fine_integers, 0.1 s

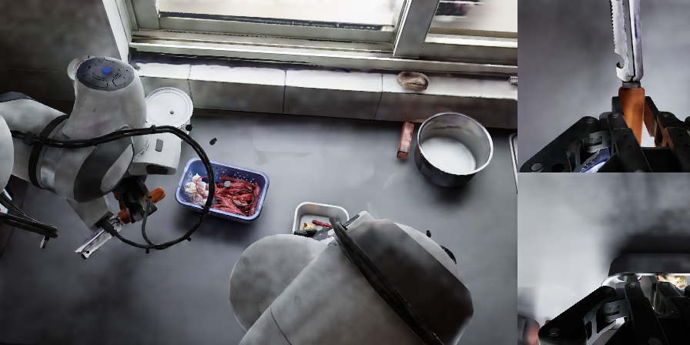R 406 -129 22, 58 -5 -81, 7 100 -1, 11. L 392 222 98, -9 9 -99, 69 72 0, 24. Camera 3 -32 966, 48 4 -87, 8 -100 0
40620,-12943,2238,886,25179,-413,1128,39237,22152,9758,-11299,-28008,-806,2434

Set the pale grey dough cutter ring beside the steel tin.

40665,-12680,2613,863,25112,-269,1128,37640,25149,7938,-11680,-27583,-964,0
